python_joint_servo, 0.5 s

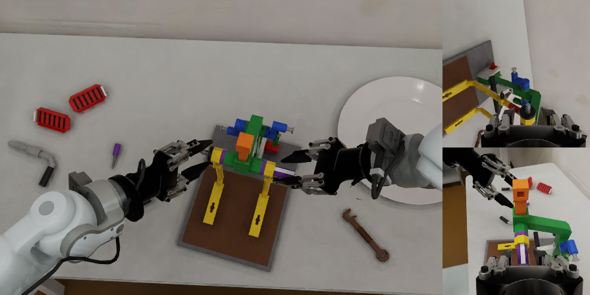R joints 9 25 -54 103 51 -27 -42, 469 -81 238, 15 69 -71, 98 -21 0, 39. L joints 48 -38 6 -115 -151 -2 -26, 491 56 235, 64 -64 -43, 49 -9 86, 48. Camera 113 -1 1092, 42 3 -91, 8 -100 0
right.servo_j([0.162, 0.442, -0.941, 1.803, 0.885, -0.472, -0.725])
right.gripper.move(0.039)
left.servo_j([0.831, -0.664, 0.112, -2.000, -2.637, -0.032, -0.458])
left.gripper.move(0.048)

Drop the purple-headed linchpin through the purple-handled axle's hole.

right.servo_j([0.194, 0.351, -0.923, 1.825, 0.896, -0.469, -0.804])
right.gripper.move(0.040)
left.servo_j([0.933, -0.540, 0.022, -2.075, -2.655, 0.020, -0.416])
left.gripper.move(0.049)
